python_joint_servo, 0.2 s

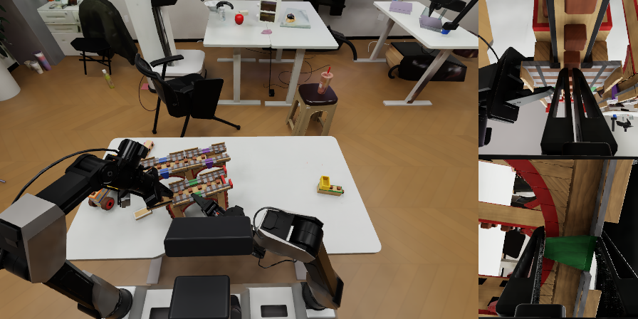R joints 61 118 -34 -83 -15 -99, 263 67 166, 67 75 -1, -11 11 99, 40. L joints -21 97 -86 56 -25 -133, 266 146 199, 15 -48 -87, 96 29 1, 3. Camera -86 -54 804, 62 -4 -78, -4 -100 1
right.servo_j([1.071, 2.058, -0.593, -1.448, -0.260, -1.725])
right.gripper.move(0.040)
left.servo_j([-0.359, 1.700, -1.503, 0.985, -0.436, -2.324])
left.gripper.move(0.003)

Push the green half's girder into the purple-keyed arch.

right.servo_j([1.071, 2.059, -0.592, -1.449, -0.260, -1.725])
right.gripper.move(0.000)
left.servo_j([-0.356, 1.706, -1.526, 1.003, -0.446, -2.317])
